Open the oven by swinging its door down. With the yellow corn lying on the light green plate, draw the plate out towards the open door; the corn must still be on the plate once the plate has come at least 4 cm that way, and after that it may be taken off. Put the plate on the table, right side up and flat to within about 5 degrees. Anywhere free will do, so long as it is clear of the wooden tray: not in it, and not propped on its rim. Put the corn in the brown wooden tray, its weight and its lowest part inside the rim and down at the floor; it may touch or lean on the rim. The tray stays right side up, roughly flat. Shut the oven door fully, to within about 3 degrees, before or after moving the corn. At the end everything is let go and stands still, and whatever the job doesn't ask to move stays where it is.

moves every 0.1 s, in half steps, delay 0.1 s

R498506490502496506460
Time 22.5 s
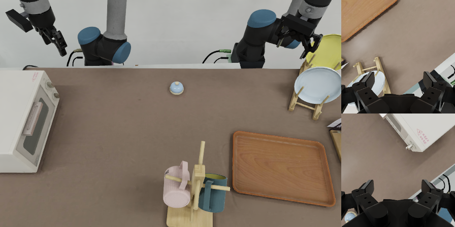C557 R397651418498600498424500565085 L609654420501600499426502568085

R498512480506494512460
R495524456514486526460
R493536434519480538490
R490550406527472552461
R488560386531466565476
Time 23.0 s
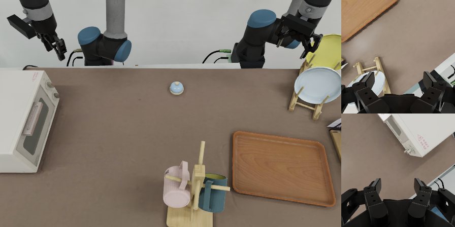C557 R396654412486599503421487559046 L609654420501600499426502568085

R488568370535462573491
R488572360537458579491
R488574354539456581500
R490574350539456583500
R490574350541454583500
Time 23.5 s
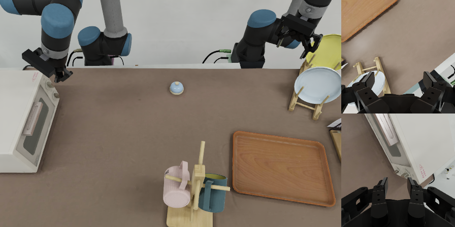C557 R394664392448584515424447537037 L609654420501600499426502568085

R490574350541454583500
R492568360537458577500
R494564370535462571500
R496550396527470556500
R497540418521476544500
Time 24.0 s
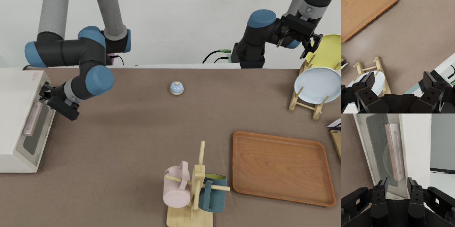C557 R392674371417554514447416509037 L609654420501600499426502568085

R499528446514484530500
R501518468510490518500
R500510484506494510500
R502506492504496504500
R502504496
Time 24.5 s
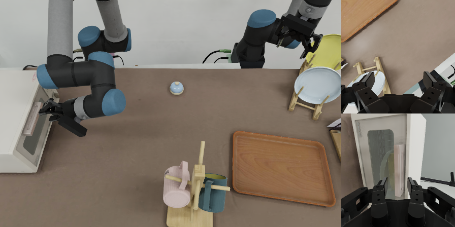C557 R392678365410542511457410500037 L609654420501600499426502568085

hold
hold
hold
hold
hold
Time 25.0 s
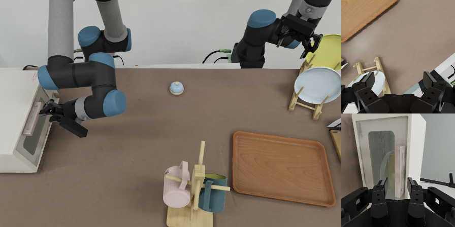C557 R392678365410542510458409499037 L609654420501600499426502568085

hold
R486504502
R474508502
R454514503
R438518503
R436518503
R440516503
R448514505
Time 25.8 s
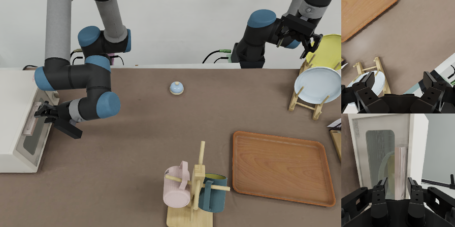C557 R385681365410542510457409499037 L609654420501600499426502568085

R454512505
R468508505
R478504504
R486500504498500500464
R490498502498500500464
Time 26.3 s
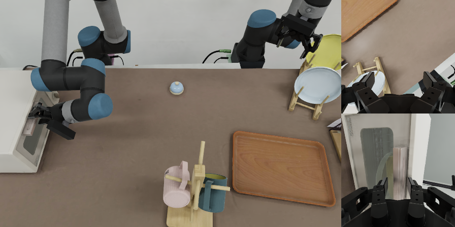C557 R380683365410542510457409499037 L609654420501600499426502568085

R494496502498500500464
R496496502
R500498502500500502473
R506496502500500502480
R512498502500500506480
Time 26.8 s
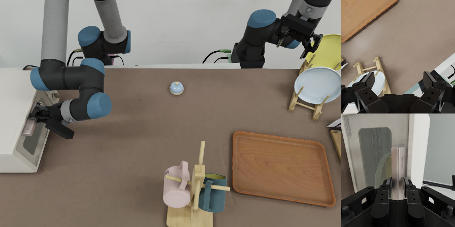C557 R379683365410542510458409500021 L609654420501600499426502568085

R520498502500500508480
R528500500500500512490
R534502499500500514490
R542504497500500516490
R546506497500498518490
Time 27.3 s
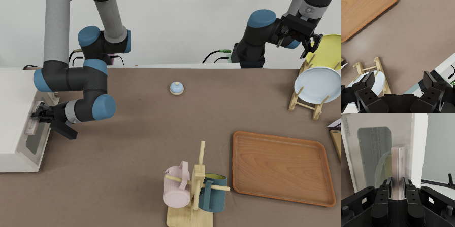C557 R382683366408537510463407500020 L609654420501600499426502568085

R550508497500498518490
R552510497500498520490
R552512497500498520490
R552514497500498520490
R552516497500498520490
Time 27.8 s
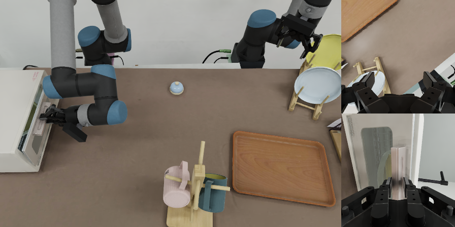C557 R388685366404528510472404499021 L609654420501600499426502568085

R552518497500500520490
R550520497500500520490
R550520497500500520490
R548522495500498520490
R546522495500498518490
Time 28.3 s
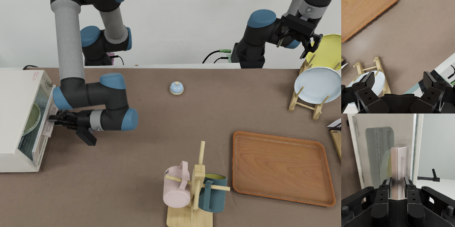C557 R395688366402518511482402500022 L609654420501600499426502568085

R542522495500498518490
R540522495500498516490
R536522497500498516490
R534520497500498514490
R530518496500498512490
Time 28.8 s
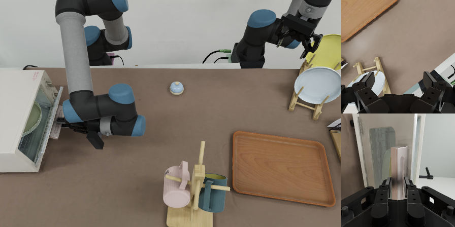C557 R400692366401509510491400500022 L609654420501600499426502568085

R526518496500498512490
R522514496500498510490
R520512496500498508490
R516508496
R514506496
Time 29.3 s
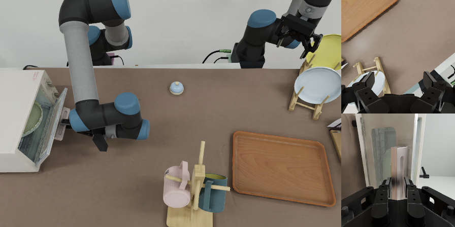C557 R402694366401504510496400499023 L609654420501600499426502568085

R510502496500498502528
R508502496500498500528
R508500496500500500528
R508500496500500500528
R506500496500500500526
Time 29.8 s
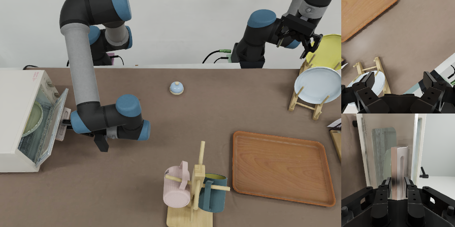C557 R403694366401504510496400500039 L609654420501600499426502568085

R506500496500500500511
R506500498
R504500498
hold
hold
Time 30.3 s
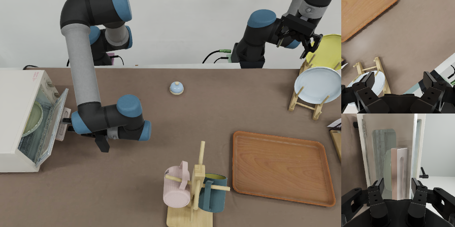C557 R404694366401504510496400499050 L609654420501600499426502568085

hold
hold
hold
R496498502500498494516
R496496502500498486516
R492490504498498470516
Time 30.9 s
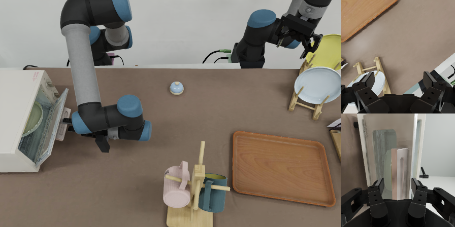C557 R404694366401505510495400499050 L609654420501600499426502568085

R488484504499496454516
R486480506499496442508
R484474506499494432500
R482484504499492432500
R482494504499492432500
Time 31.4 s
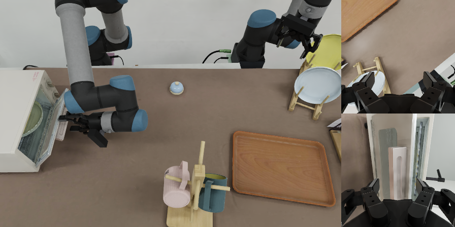C557 R402692366405531509469405500066 L609654420501600499426502568085

R482508502497490436500
R482520500497490438500
R492526500497492446500
R502530500497492454500
R518532500497494462500
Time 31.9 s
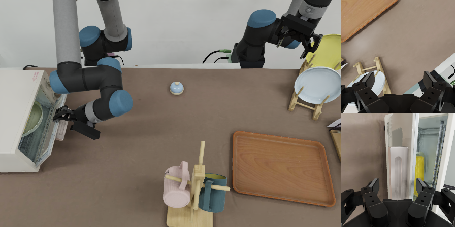C557 R400695366420559505440420499066 L609654420501600499426502568085

R532534503499496468500
R546540503498496470500
R556546505498496470500
R560552505497496468500
R562558505497496466500
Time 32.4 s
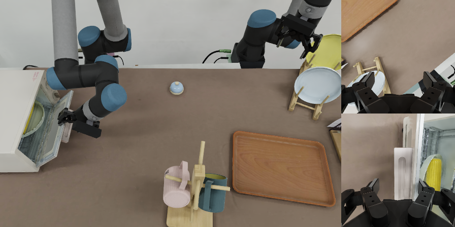C557 R406701366431572503428431498066 L609654420501600499426502568085

R560564503497496464500
R556570503497496464500
R548572503497498464500
R542572503497498464500
R528548502498498470500
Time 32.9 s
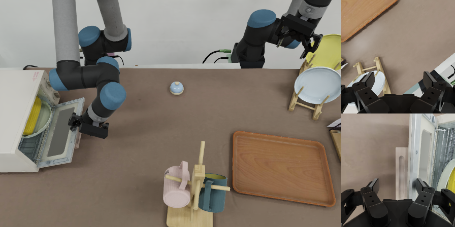C557 R415711366445584500416446498066 L609654420501600499426502568085

R516522502498498476500
R502476504500498480500
R492434504500500482500
R464398503500500480462
R438370503500500478462
